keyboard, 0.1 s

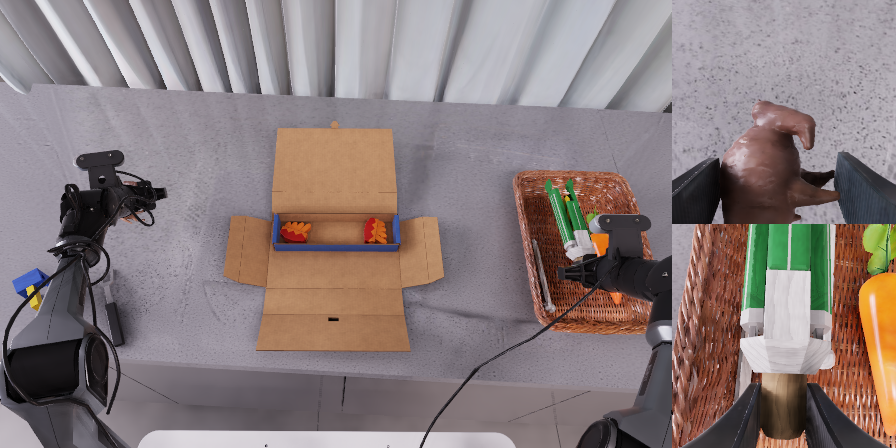R 433 739 331, -3 87 50, 100 2 2, 22. L -397 767 490, -16 80 58, 97 3 23, 59. Camera 854, 0 87 49, 100 0 0

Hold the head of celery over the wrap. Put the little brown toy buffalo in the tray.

R> a9 r4 s1 i1 q2 x22 L> d11 r4 s1 e2 x39
